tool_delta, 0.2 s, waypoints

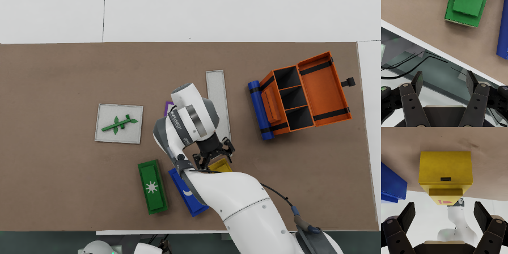R 103 791 -55, 38 59 -71, 88 0 47, 87. L -125 715 -306, 0 100 1, 88 0 48, 64. Camera 870, -1 99 12, 100 1 0

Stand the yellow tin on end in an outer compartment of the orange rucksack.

R523500517500501500501 L500500500500500500501
